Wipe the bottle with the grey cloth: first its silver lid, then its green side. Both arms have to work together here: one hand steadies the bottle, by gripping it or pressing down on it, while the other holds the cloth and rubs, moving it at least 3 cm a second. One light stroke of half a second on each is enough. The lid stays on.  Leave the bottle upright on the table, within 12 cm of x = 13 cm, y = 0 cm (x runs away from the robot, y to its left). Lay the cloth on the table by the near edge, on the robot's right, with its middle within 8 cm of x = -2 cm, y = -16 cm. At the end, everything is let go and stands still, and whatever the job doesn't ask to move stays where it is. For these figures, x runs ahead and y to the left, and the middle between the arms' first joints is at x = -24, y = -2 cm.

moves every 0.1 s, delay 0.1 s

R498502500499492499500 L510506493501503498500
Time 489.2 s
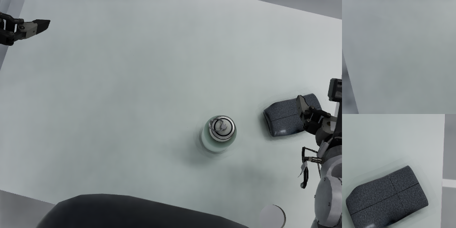C578 R576701305512556582599498487121e555698182 L433667339541560569585502448121e383678236

R497503500498485497500 L519511486502507497500
R503504499497484496500 L523515483502508497500e494500479
R502504499497484496500 L523515483502508496500e492498479
R502504500497484496500 L523518481501508497500
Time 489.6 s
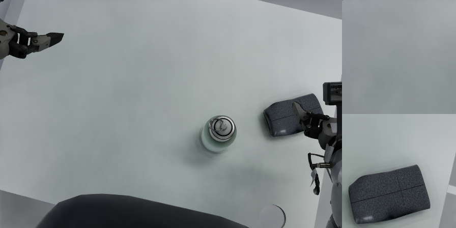C578 R573703305494558581599495511121e562697183 L442672334551555566579500439121e383680230

R501504500497483496500 L523517482501508496500
R502503500497483496500 L524515482501508496500
R502503500497484496500 L523516482501508497500
R502503500497484496500 L524515482502508497500
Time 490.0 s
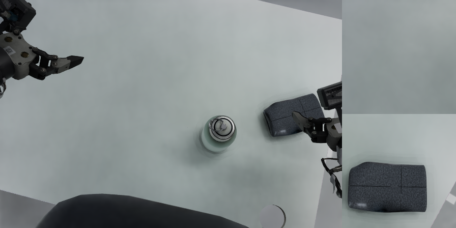C578 R572705305476562575593491537121e572693185 L452677327562550561571498430121e384681223

R500504500497483496500 L524516482501508496500
R500505500497483496500 L524515482501508496500
R500505500497483496500 L523516483501508496500
R500504501497483496500e536476510 L523516482501508496500
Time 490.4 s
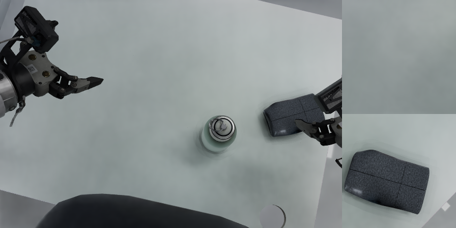C578 R570707304461566564579489560121e583688190 L462683320571544555562497422121e387683217

R500504501497483496500e537472511 L523516482501507496500
R503505499496483495500 L524516482501508496500
R501504500496483496500 L524516482501508497500
R500503501497483496500 L523516483502508497500
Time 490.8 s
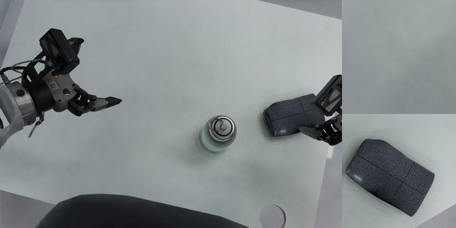C578 R569708303450571549560489579121e595677195 L471689313579539547553496415121e389684213

R500503501497483497500e548437514 L524515482502508496500
R504505498496483495500e551416518 L523516483501508496500
R511508496496483492500e540406528 L524515482501508496500
R511507496496481493500e525402539 L523515483501508496500
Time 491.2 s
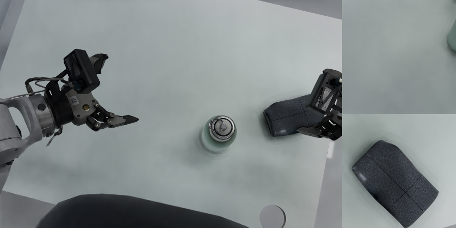C578 R565709304441573535541490591121e607658204 L481695306586533539542497409121e392686211

R514506495496479493500e511400549 L524515482501508496500
R519506494495477492500e497395560 L523515483502507497500e496499505
R525505493495475491500e485403564 L524514483502508496500e493497509
R532503493495474489500e475413565 L523516482502509497500
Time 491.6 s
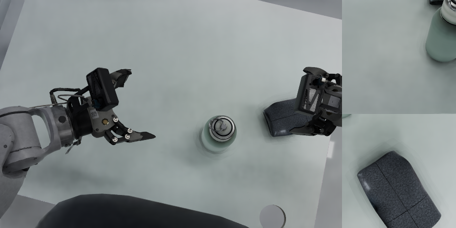C578 R558713303435573520521491597121e609638217 L490700299592527530532498405121e393686211

R537500493495473487500e468428562 L524515482501508497500
R537497495496475487500e466448554 L522513484501507497500e498500512
R527495499496479489500e467467543 L519511487501507497500e493498516
R514497501497484492500e473483532 L514511489502506498500
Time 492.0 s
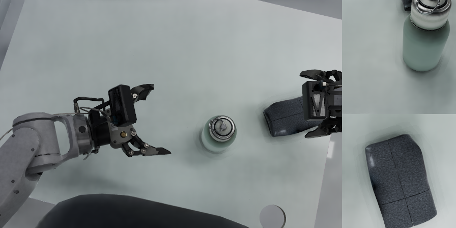C578 R566713301440580498490496599121e601623233 L499705293595522520521498402121e393687215

R503501502499492496500 L508505494501503499500
R501503500499495497500 L507504495500502499500e494497510
R500502500499494498500 L508503495501503499500e492496513
R499502500499494499500e484494515 L507506493501503500500
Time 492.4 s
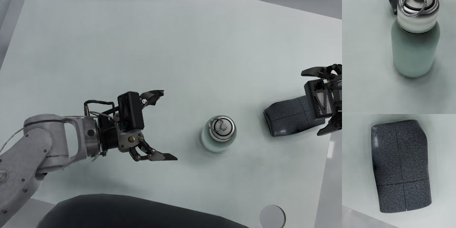C578 R567713301444582490479497598121e594620241 L503707290597520517517499401121e392686218

R500503500499496499500e484493514 L506504496501502499500
R502502499499496497500 L505503496
R500501500499496499500 L505503496500502499500e495497510
R500501500499497499500 L505502496e494496512
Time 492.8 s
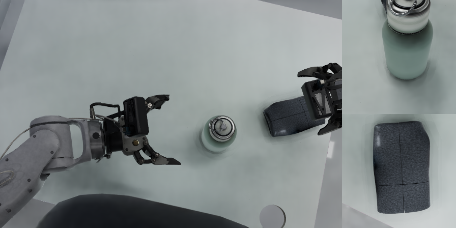C578 R567714301445582486474499597121e589618245 L505709289597518515515500401121e391686221

R500503500500497499500e488496509 L504504497500502500500
R500502499500497499500e487495509 L504502497
R503501499499498498500 L502501499
hold
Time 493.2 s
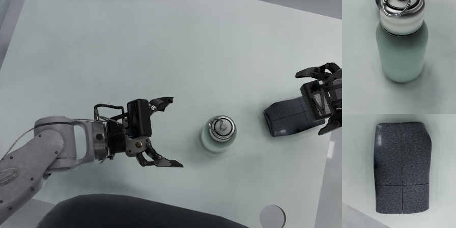C578 R567714301446583484471499596121e586618247 L506710288598518513514500401121e390685223

hold
hold
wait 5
R498514499499500502500 L507513501
R497528499499500504500 L514527502
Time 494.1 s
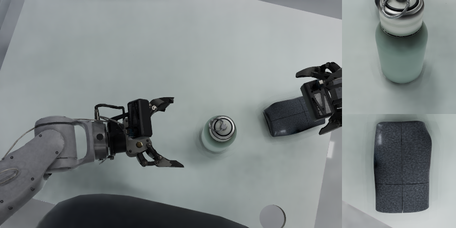C578 R567716301446582484471499596121e585621248 L507711288598517513513500401121e392686224

R496531497498500504500 L515528501
R496530498498500504500 L517525503
R496531500499500504500 L520526504e518507513
R497527499499500503500 L518522503e515505512
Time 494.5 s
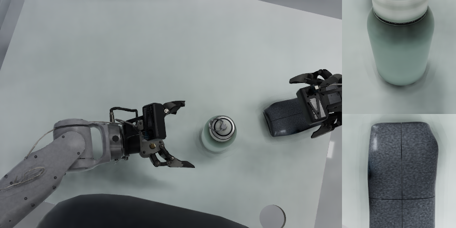C578 R566728300441579482471499596121e583633250 L514723289598517513514500401121e399689226

R498523499 L517517502501501501494
R498519500500500501500 L517512503501500500494
R498517499 L516510503
R499510500 L509506502
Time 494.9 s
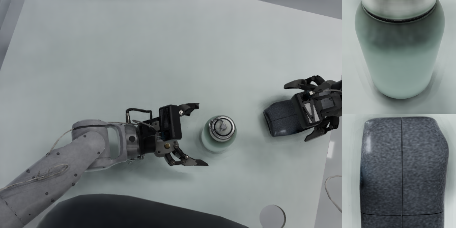C578 R565736300439577482471499596121e579644251 L521729290598517513513500401115e405691230

R499509500500500501491 L508503502500500500493
R500508500500500501491 L509503502500500500493
R500511499500500500495 L510503502500500500495
R500508500 L507502502
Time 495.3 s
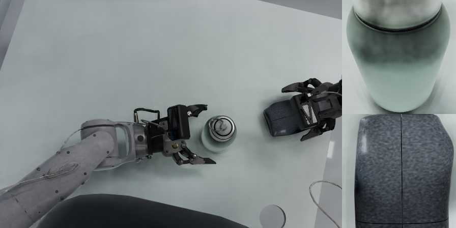C578 R565739300438577482471499596113e576651250 L524730290598518512512500401109e408692231

R500507500 L506502502
R500506500 L505502502
R500505500 L505502502
R499504501 L506502502
